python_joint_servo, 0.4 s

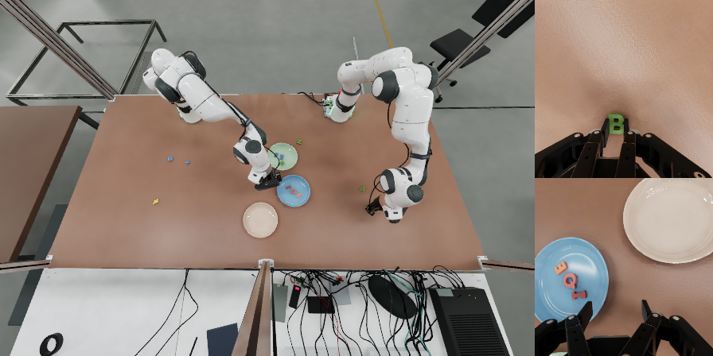R joints 37 47 9 -84 -10 148 39, 562 39 79, 21 22 -95, 22 -96 -17, 74. L joints 4 43 4 -95 -3 138 -40, 675 613 15, 0 0 -100, 75 -66 0, 24. Camera 854 30 1051, -33 -1 -94, 0 100 -1
right.servo_j([0.651, 0.818, 0.161, -1.471, -0.178, 2.587, 0.682])
right.gripper.move(0.074)
left.servo_j([0.061, 0.749, 0.063, -1.658, -0.051, 2.405, -0.699])
left.gripper.move(0.024)

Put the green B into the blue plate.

right.servo_j([0.531, 0.672, 0.190, -1.716, -0.093, 2.663, 0.670])
left.servo_j([0.056, 0.709, 0.066, -1.668, -0.048, 2.375, -0.705])
left.gripper.move(0.000)
